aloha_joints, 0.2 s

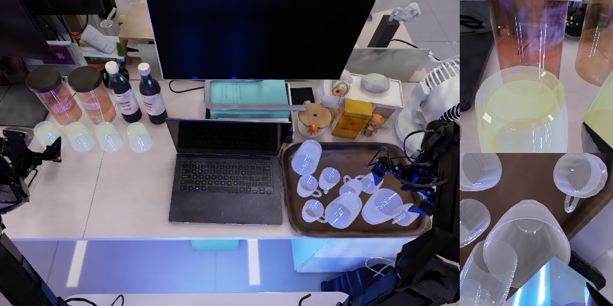R joints -30 101 95 -83 -1 20, 287 -456 150, -3 0 -100, -75 -66 2, 87. L joints 34 131 68 48 42 10, 517 513 50, 96 -15 -23, -15 -99 2, 85. Camera -4 -29 847, 51 -3 -86, -1 -100 2
[0.598, 2.281, 1.184, 0.834, 0.731, 0.176, 0.97, -0.516, 1.766, 1.653, -1.443, -0.010, 0.348, 1.00]

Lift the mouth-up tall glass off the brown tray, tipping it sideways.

[0.615, 2.236, 1.146, 0.807, 0.757, 0.190, 0.98, -0.523, 1.772, 1.656, -1.436, -0.021, 0.335, 1.00]
